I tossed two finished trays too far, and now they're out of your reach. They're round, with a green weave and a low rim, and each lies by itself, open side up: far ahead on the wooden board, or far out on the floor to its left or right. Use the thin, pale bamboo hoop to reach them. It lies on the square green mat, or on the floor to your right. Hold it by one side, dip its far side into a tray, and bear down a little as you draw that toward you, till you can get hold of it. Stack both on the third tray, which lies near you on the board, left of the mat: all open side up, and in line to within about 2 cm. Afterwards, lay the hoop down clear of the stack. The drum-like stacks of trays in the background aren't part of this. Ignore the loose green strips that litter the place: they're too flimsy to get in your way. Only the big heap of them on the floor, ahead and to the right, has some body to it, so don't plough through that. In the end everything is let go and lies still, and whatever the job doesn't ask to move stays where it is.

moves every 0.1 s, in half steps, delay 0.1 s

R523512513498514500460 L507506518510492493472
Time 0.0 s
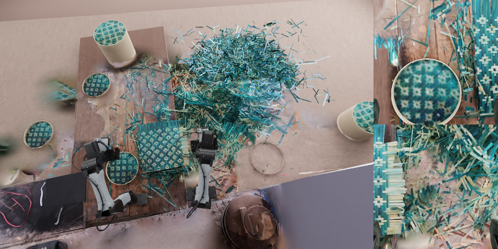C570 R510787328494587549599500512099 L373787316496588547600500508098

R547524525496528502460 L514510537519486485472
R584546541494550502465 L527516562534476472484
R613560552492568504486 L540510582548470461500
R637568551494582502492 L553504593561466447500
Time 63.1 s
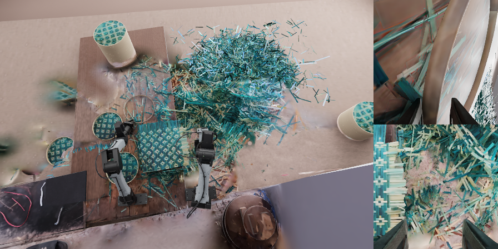C570 R510787329493587549599501513050 L380860389518557580511418556026

L490432465506500502500
L490406469508502504500
L473388481507504514500
L457390488503506524500
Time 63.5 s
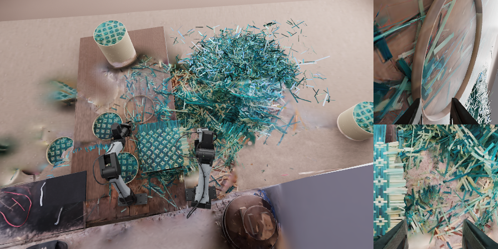C570 R510787329493587549599501513050 L377847383517555582510417554026

L418428498496510542500
L389460508491514558500
L358498504484518573500
L340532499476522583500
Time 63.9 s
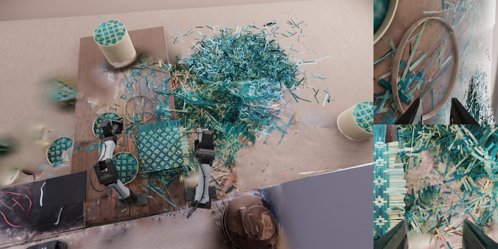C570 R510787329493587549599501513050 L364833383510557582525419553026

L332564489465528586500
L331578477457532588500
L334574461453536586500
L336562455451542584500
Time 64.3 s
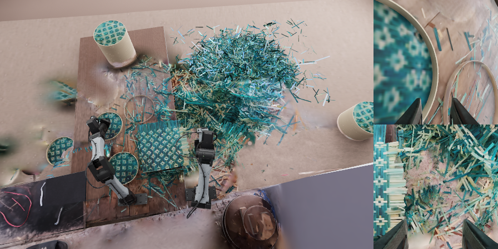C570 R510787329493587549599501513050 L337836382493568573556442559026

L345558448452544576500
L353558442450546569500
L383558444451542557500
L407556449455538548500
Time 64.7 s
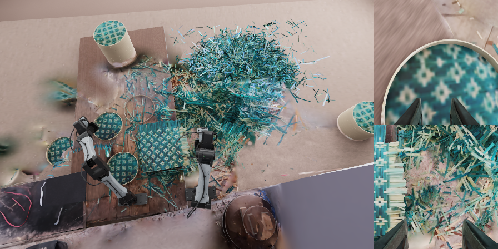C570 R510787329493587549599501513050 L308840373478578559581481555026

L448546469468528532500
L477538489479520521500
L494532502487514513500
L495526510491510510500
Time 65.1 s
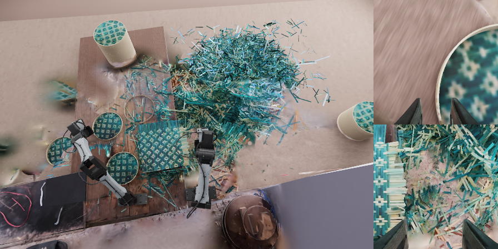C570 R510787329493587549599501513050 L302842367475582552587495549026

L495526512496508508500
L495524514496506506500
L497522512498504506500
L497512512
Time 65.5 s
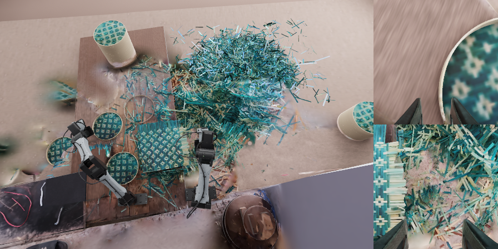C570 R510787329493587549599501513050 L302845367475583550588498547026

L497500510
L498494506
L498498502
hold
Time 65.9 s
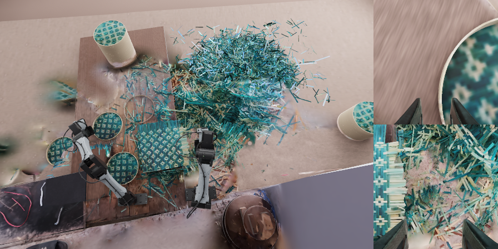C570 R510787329493587549599501513050 L301845369474582551589500545026

hold
L500502496
L502504496
L502504496
L502504496
L502502496
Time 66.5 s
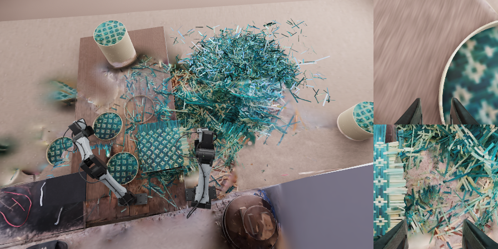C570 R510787329493587549599501513050 L301846369474582551589500545026

hold
hold
hold
L504516502500502498519
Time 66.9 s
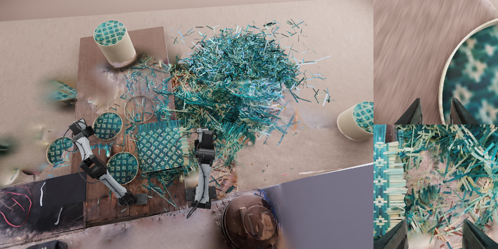C570 R510787329493587549599501513050 L301846369474582551589500545026

L506534506500502498519
L507556510500502500511
L505570516
L503572520
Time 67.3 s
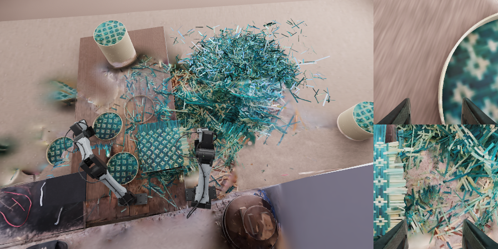C570 R510787329493587549599501513050 L302850369474582551589500545044

L499564520
L497538518
L495516514
L497506512
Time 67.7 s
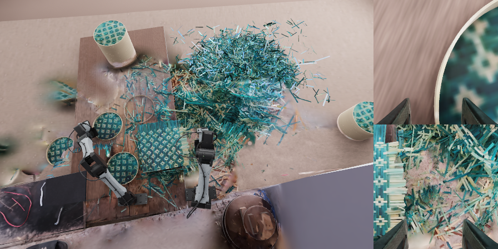C570 R510787329493587549599501513050 L302858370475583550589500545044

L499506510
L502508508
L502508506
L502510504
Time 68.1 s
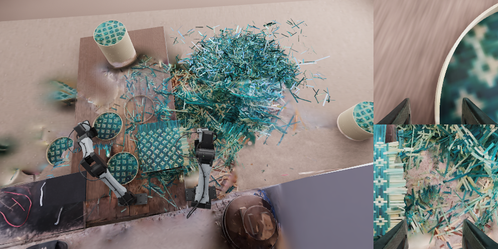C570 R510787329493587549599501513050 L302858371474582551590500544044

L500510502
L500506502
hold
hold
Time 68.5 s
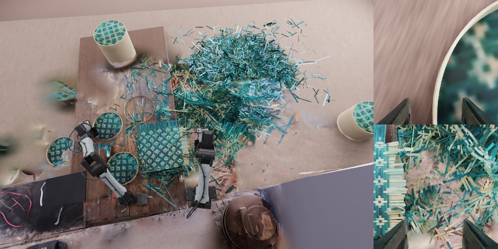C570 R510787329493587549599501513050 L302860371475582551590500544044

L498496502
L498494502
L500494502
L500496502
L500496502
L498494502
L498494502
L498496500500502500460
L500498500500502500460
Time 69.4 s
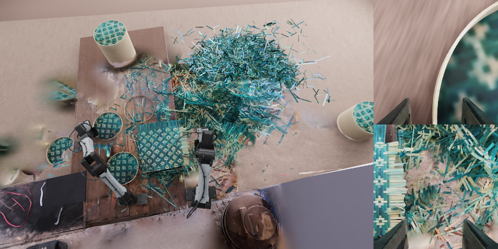C570 R510787329493587549599501513050 L302859371474582551589500545025

L500500498500502498476
hold
hold
hold
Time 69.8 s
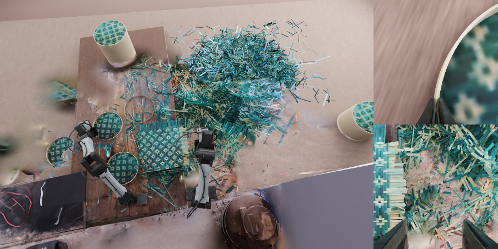C570 R510787329493587549599501513050 L302859371474582551589500545003

hold
hold
hold
hold
